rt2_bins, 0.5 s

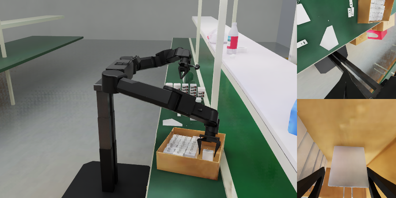R 647 -359 50, -12 -54 -83, 98 -17 -3, 72. L 485 184 303, -17 -58 -80, -20 -77 61, 0. Base. Camera 531 -1638 807, -14 93 -34, 99 15 0

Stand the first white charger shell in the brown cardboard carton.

0 130 127 132 127 126 128 68 128 128 128 128 128 128 255 128 128 128
